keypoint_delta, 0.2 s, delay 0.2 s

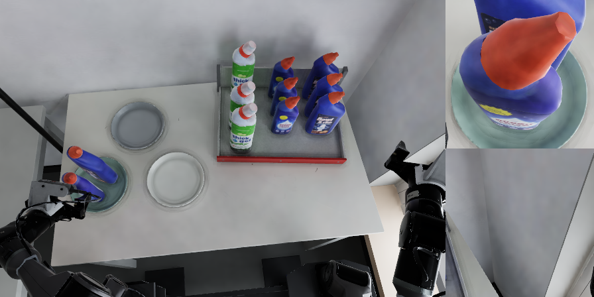R 426 628 244, 40 46 79, 89 0 -45, 93. L -405 824 213, 14 72 68, 99 -3 -17, 92. Camera 974, 0 92 39, 100 0 0

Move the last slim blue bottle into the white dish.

R500500500496500502504500498 L498513529510504487505499505
